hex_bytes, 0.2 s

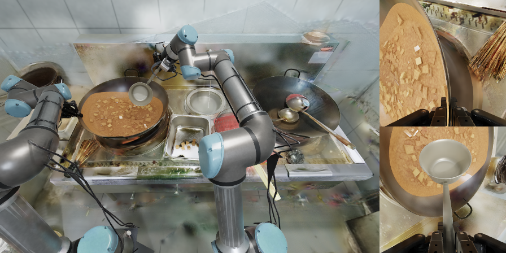R -161 520 829, -52 74 44, -77 -62 14, 16. L -616 720 667, 43 88 22, -80 48 -36, 8. Camera 965, 0 77 63, 100 0 0

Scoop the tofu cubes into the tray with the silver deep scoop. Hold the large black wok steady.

8FC9E484C810809570FFE800800800800800800FEA
